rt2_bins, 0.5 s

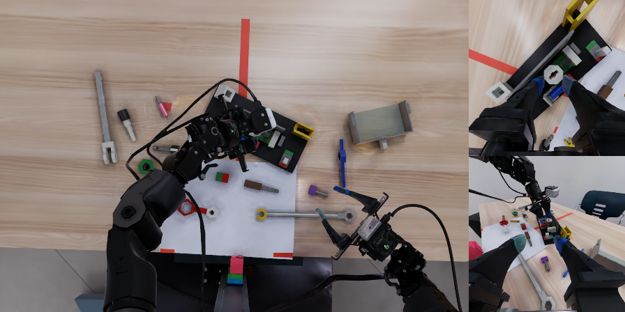R 218 -170 121, 61 79 -9, 79 -61 0, 50. L 361 -10 42, 19 -46 -87, -93 -36 -2, 31. Camera 222 20 1209, 7 0 -100, 4 -100 0

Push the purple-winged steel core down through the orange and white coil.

0 127 112 94 80 158 160 123 121 140 155 122 124 132 128
